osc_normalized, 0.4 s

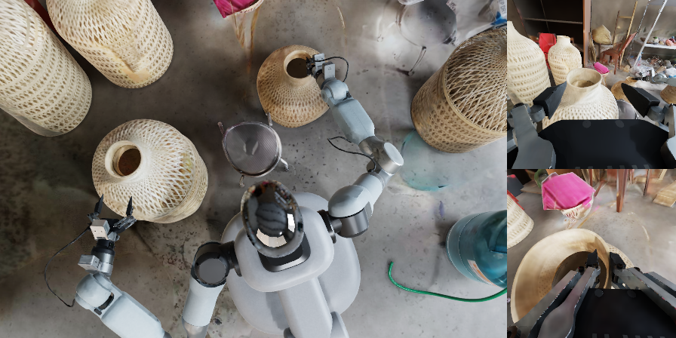R 705 -381 259, 82 3 -57, -6 -99 -14, 15. L 294 449 711, 88 -38 -27, -39 -92 3, 92. Camera 6 -6 1963, 18 1 -98, -32 -94 -7

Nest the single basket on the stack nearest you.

[-0.001, 0.000, 0.043, 0.000, 0.000, 0.000, 1.00, 0.024, -0.054, 0.010, -0.019, -0.030, -0.048, -0.24]
